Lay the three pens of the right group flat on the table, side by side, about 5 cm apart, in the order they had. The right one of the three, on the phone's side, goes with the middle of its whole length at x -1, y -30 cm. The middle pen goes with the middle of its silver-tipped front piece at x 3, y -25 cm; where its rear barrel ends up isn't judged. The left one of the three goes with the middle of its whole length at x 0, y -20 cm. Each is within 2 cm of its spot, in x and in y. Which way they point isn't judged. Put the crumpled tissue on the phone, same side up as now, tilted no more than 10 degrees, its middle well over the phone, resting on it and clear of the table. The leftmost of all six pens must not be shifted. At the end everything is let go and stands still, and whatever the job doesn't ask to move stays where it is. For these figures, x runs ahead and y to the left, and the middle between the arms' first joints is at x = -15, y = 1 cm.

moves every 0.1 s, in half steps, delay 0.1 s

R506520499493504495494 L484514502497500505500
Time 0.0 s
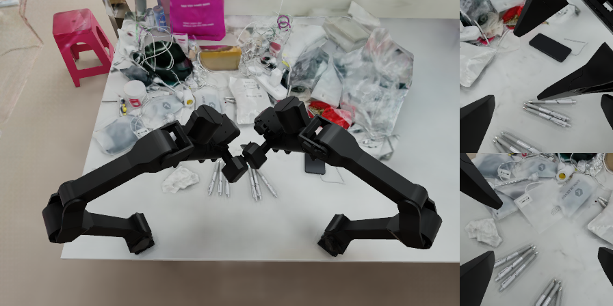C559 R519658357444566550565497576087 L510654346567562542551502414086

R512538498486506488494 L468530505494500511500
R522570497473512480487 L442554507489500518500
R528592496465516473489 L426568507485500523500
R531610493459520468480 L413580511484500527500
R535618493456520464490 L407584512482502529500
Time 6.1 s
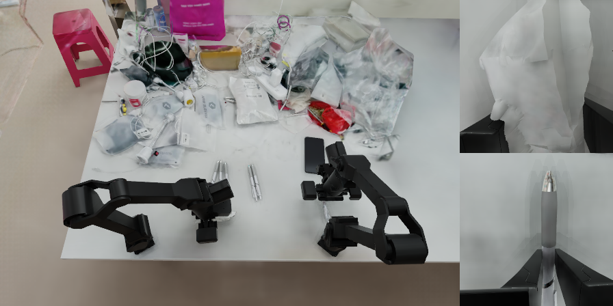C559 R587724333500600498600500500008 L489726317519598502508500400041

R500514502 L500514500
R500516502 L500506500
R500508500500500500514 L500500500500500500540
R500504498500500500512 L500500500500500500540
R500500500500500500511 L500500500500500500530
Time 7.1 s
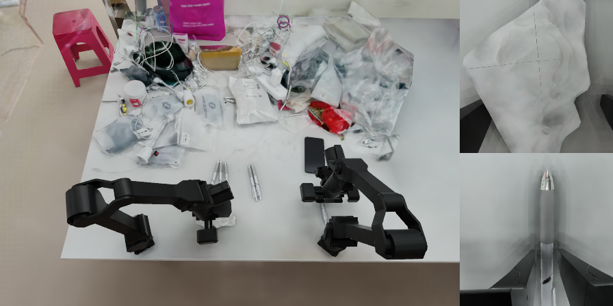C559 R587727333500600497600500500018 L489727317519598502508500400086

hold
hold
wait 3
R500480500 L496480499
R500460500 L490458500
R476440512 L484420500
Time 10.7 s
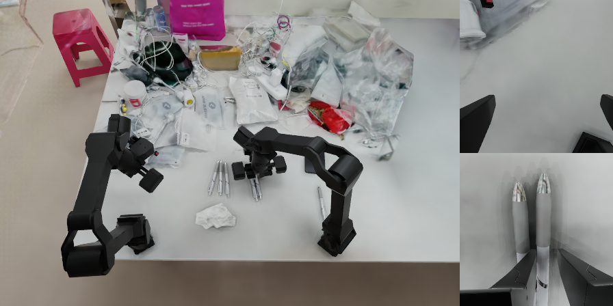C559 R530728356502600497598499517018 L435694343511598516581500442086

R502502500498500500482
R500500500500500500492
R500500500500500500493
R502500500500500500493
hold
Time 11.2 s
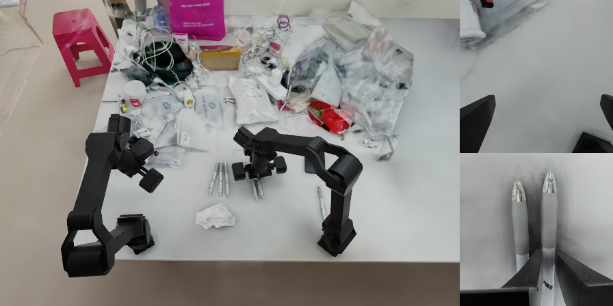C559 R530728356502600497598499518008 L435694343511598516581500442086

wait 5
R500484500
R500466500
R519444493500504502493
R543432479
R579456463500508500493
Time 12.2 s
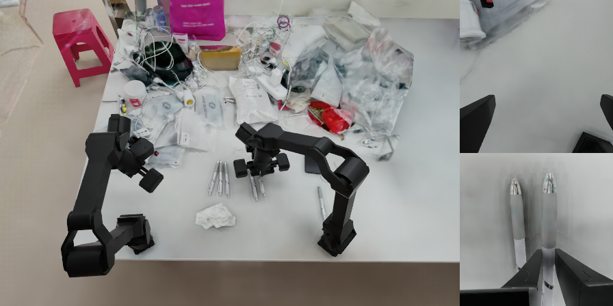C559 R534718355501600497599499515008 L435694343511598516581500442086

R602484452500512500493
R615500444500514498493
R613500444500512500493
R609500447500512500493
R607502449500512500493
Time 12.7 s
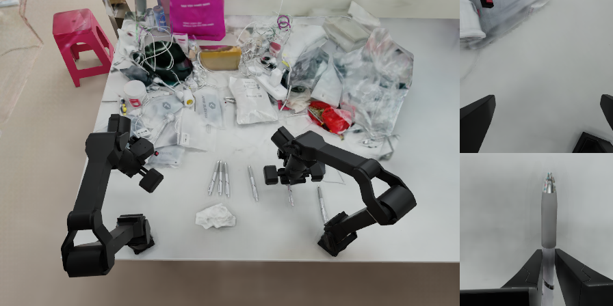C559 R561715342501600497600499505008 L435694343511598516581500442086

R583520461500510500493
R560538470
R528548486
R509550495
R500534500
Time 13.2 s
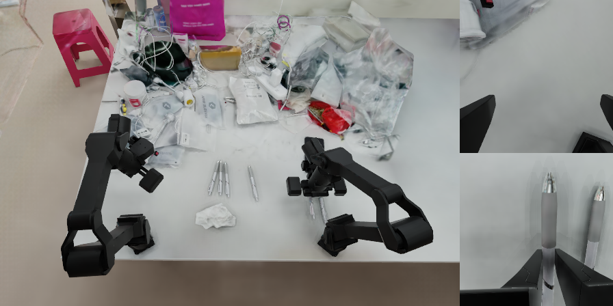C559 R574723336500600497600500501008 L435694343511598516581500442086

R500520500
R500514500
R500514500
R500508502500502500514
R500502502500502500512
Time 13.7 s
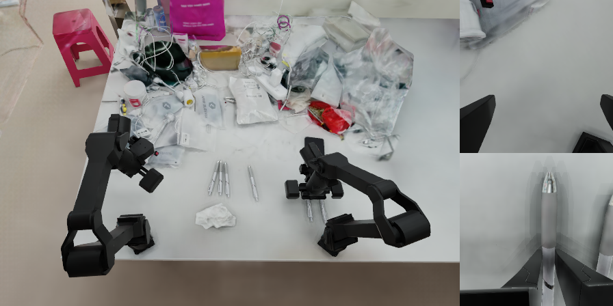C559 R574727336500600497600500501008 L435694343511598516581500442086

R500500500500500500511
hold
hold
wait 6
R500484500
R500466500
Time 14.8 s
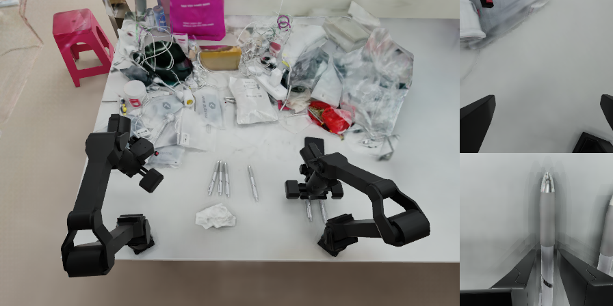C559 R574726337500600498600500500018 L435694343511598516581500442086

R485440506
R473424510
R433448526500494500500
R403482539500490500500
R383502542502488500500
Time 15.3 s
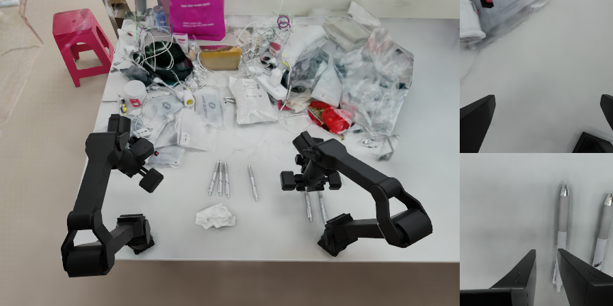C559 R562715341501600496600499504018 L435694343511598516581500442086

R385504544502490500500
R385506544500490500500
R386506546500492500500
R395506540500492500500
R403506537500492502500
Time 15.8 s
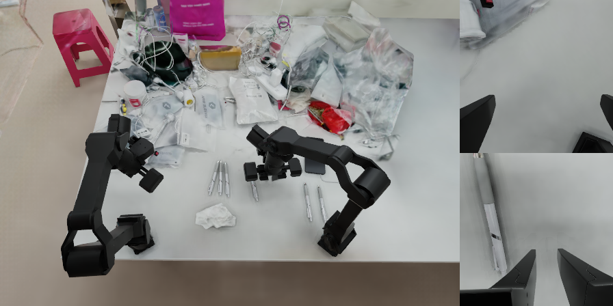C559 R534717351502600497599499512018 L435694343511598516581500442086

R437516524500494500500
R462524514
R486518504
R494504503
hold
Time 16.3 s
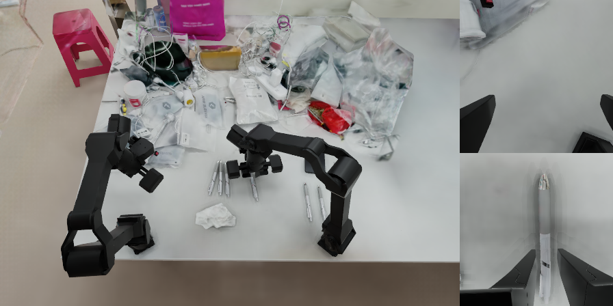C559 R525721354502600497599498515018 L435695343511598516581500442086

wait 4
R500510500500498500500
R504520497
R504528497
R502530500
R500524500
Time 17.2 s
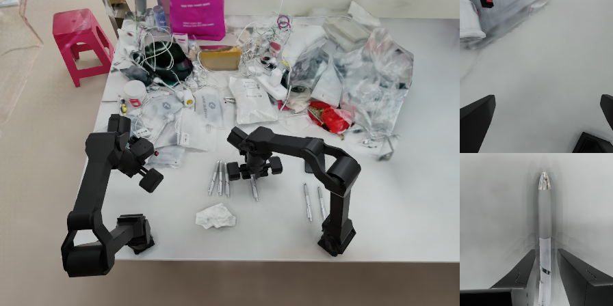C559 R526725354502600497599498516018 L435695343511598516581500442086

R502520500
R502512500500498500482
R502504498500498500482
R502500498500500500492
R500502500500500500493
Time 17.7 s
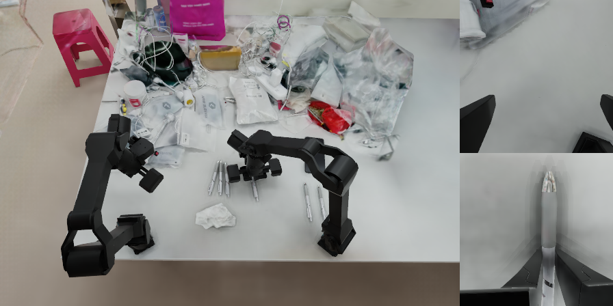C559 R526728354502600497599498517008 L435695343511598516581500442086

R500500500500500500493
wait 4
R500482500
R500462500
R524444488500502500493
R550434472500506500493
R586460454500512500493
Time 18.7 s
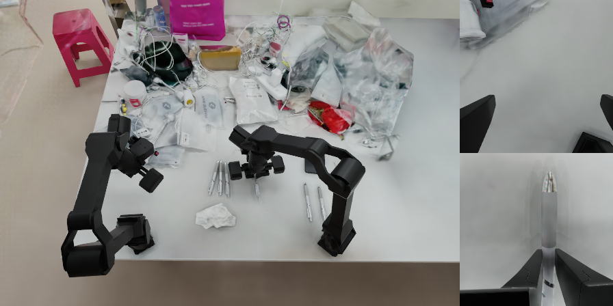C559 R530718352502600497599499515008 L435695343511598516581500442086

R607486443500514500493
R618502437498514498493
R614500440500514500493
R591516449500512500493
R573532460500510500493
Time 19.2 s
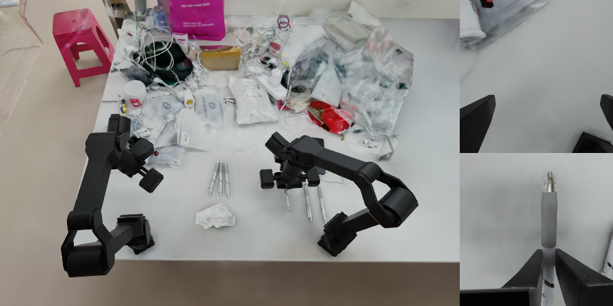C559 R557716338501600497600499502008 L435695343511598516581500442086

R539546478
R517554491
R504540497
R502524500
R500516502
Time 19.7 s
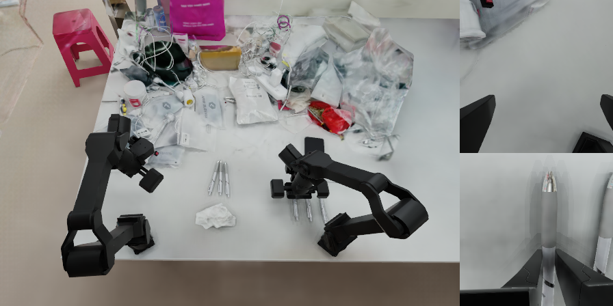C559 R562725336501600498600499500008 L435695343511598516581500442086

R500516500
R500508500500500500514
R500502498500500500512
R502502498498500500511
hold
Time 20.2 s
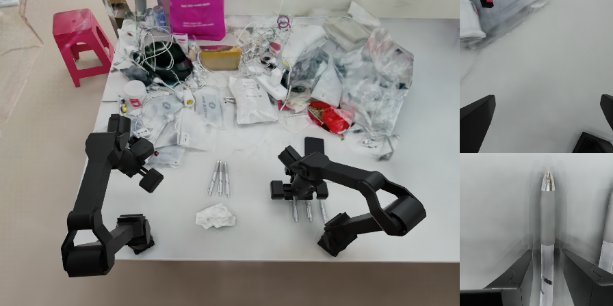C559 R562727336501600497600499501018 L435695343511598516581500442086

hold
hold
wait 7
R500480500
R500462500
R492428501
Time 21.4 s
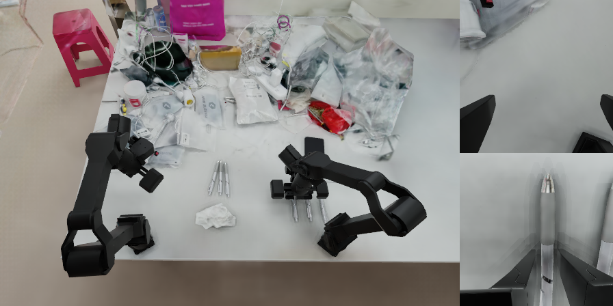C559 R562724336501600497600499500018 L435695343511598516581500442086

R488406498
R464418491505478503509
R445444484505456505509
R424474477507440507514
R415490477507434509509
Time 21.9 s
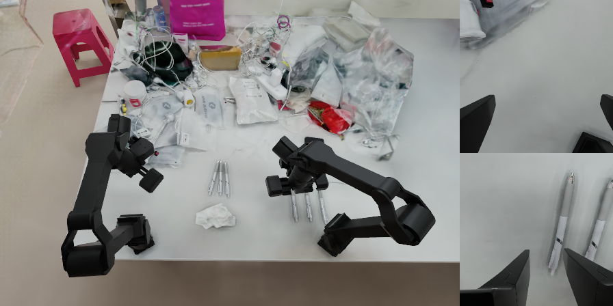C559 R552708333498600500597502525031 L435695343511598516581500442086

R409500474507432509515
R405500476509432509508
R405500474509432509516
R405502474507432509509
R405502474507432509515
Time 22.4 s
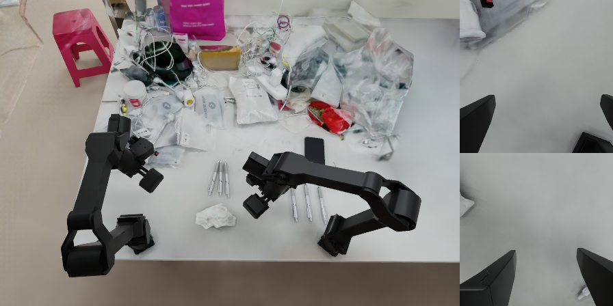C559 R529709326490599502565505576058 L435695343511598516581500442086

R405500472507432509508
R405500472507432509515
R405502474507432509509
R411502475507434509514
R417502476507438509508
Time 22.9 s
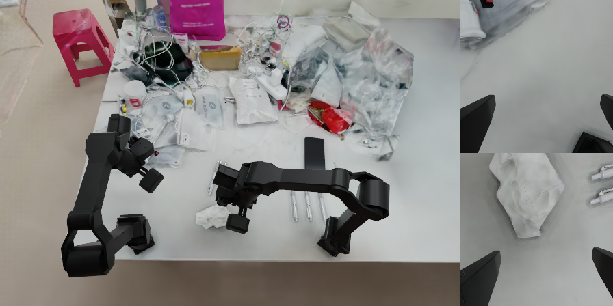C559 R506710319482598499512503599079 L435695343511598516581500442086

R443508485505458505507
R464514489503476504500
R485510496502492502500
R496504499
hold
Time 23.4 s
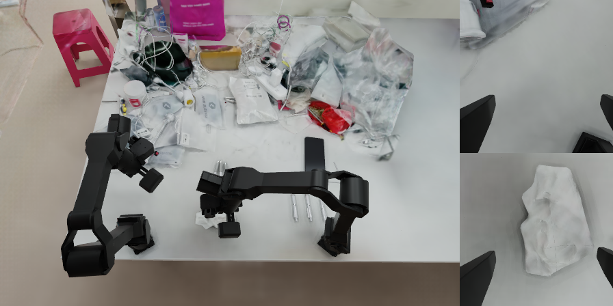C559 R498713316479598497491501600085 L435695343511598516581500442086

hold
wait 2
R493510509500496500500
R489520518500492500500
R487532518500492500500
R487538510500494500500
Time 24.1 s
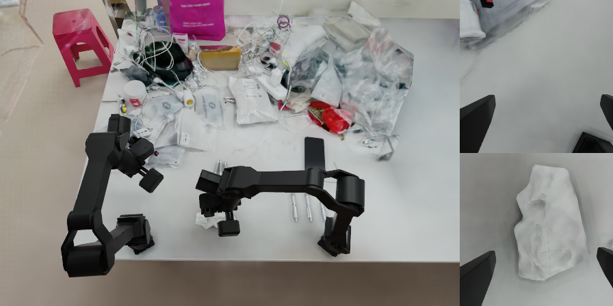C559 R496716319480598497487501599085 L435695343511598516581500442086

R488542502
R490542500
R492536499
R494530499
R494522499
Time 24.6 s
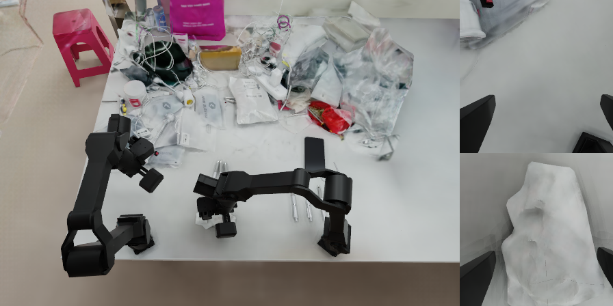C559 R494725319479598496486501599085 L435695343511598516581500442086

R498520498
R498510500500500500460
R500504500498500498460
R500502498498500498471
R500502498500500500492
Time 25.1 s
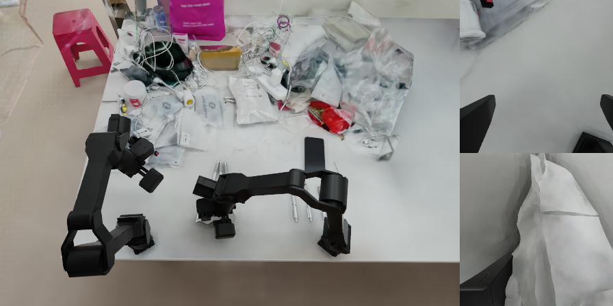C559 R494728319480598496486501599033 L435695343511598516581500442086

R500502500500500500509
hold
hold
hold
hold
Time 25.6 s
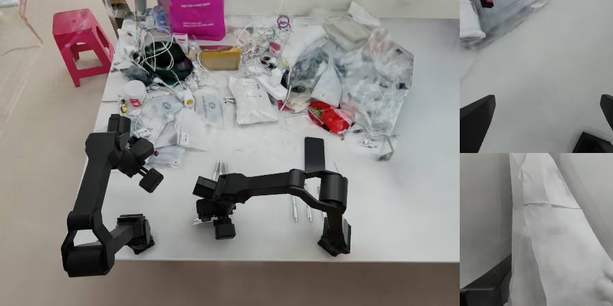C559 R494727319480598495485502599042 L435695343511598516581500442086

hold
hold
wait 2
R500480500
R500460500
R516434510500508500500
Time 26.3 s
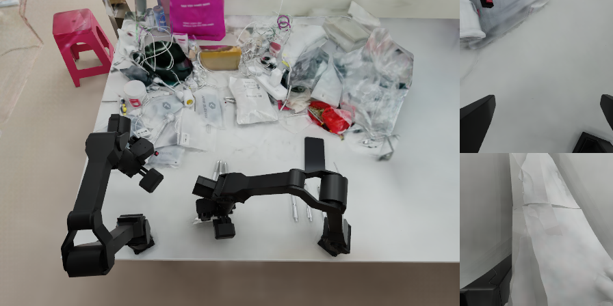C559 R494725319480598496486501599042 L435695343511598516581500442086

R533418519500516500500
R570444544500540500500
R597474562500560500500
R614496569500568500500
R614498571500568502500
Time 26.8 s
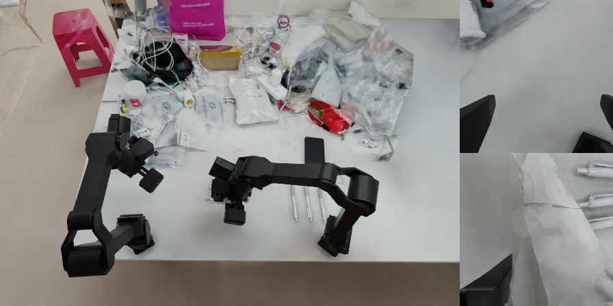C559 R511713331480598504523501597042 L435695343511598516581500442086

R614500571500566500500
R614500571500568500500
R614498569500568500500
R614500569500566500500
R614500569500566500500
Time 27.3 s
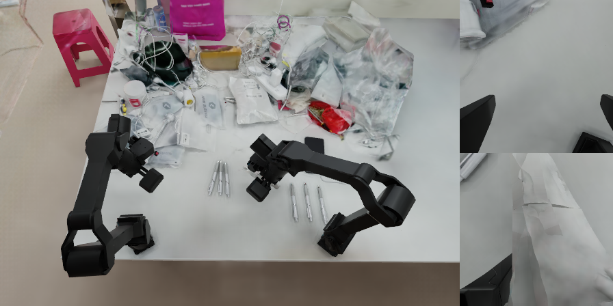C559 R539712349486598514572500569042 L435695343511598516581500442086

R616500571500566500500
R616498571500566500500
R616500569500566500500
R614498571500568500500
R614500569500568500500
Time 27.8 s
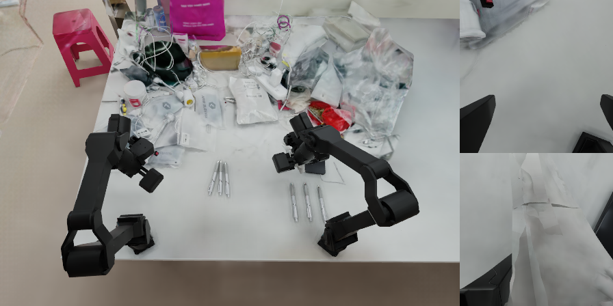C559 R568712367497598520598500518042 L435695343511598516581500442086

R596506560502554500500
R580514548500542500500
R554520534500522502500
R538524526500506502500
R518514513
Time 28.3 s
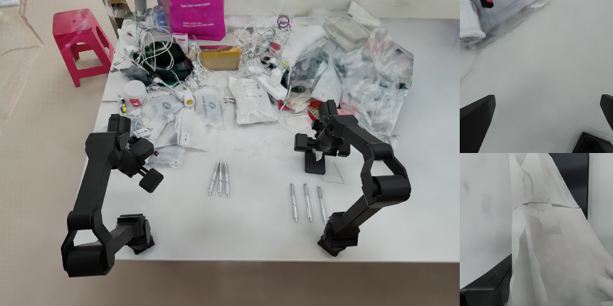C559 R586716378503598520599500487042 L435695343511598516581500442086

R505504503
hold
hold
hold
R502514500
R508528499
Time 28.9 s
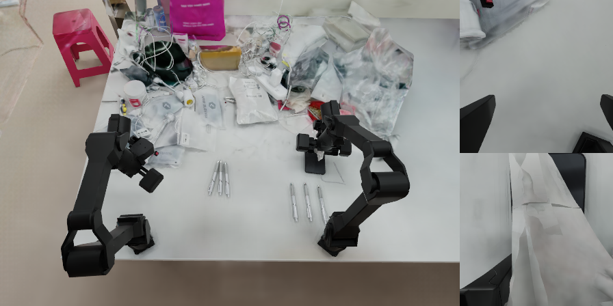C559 R587718379503598520599500488042 L435695343511598516581500442086

R506530499
R504524499
R500518500
R500518498
R500510500500500500540
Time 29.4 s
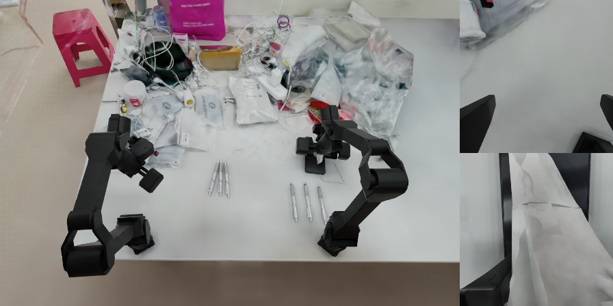C559 R588724379503598520599500487042 L435695343511598516581500442086

R500504500500500500540
R500500500500500500530
R500500500500500500508
hold
hold
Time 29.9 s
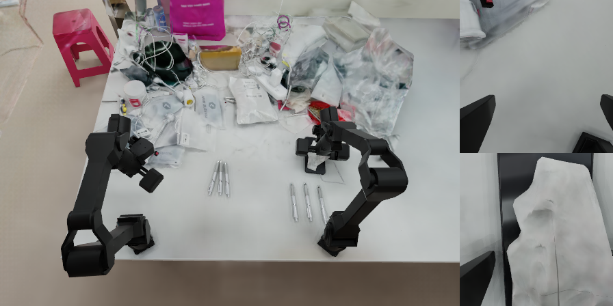C559 R588724379503598520599500487086 L435695343511598516581500442086

hold
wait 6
R499486496
R499470492
R496448488
R496434486
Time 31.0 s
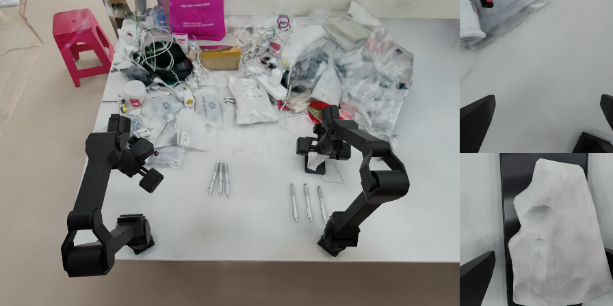C559 R588719377503598520599500487086 L435695343511598516581500442086

R497420482
R499412478
R497428482
R498446488
R497474494
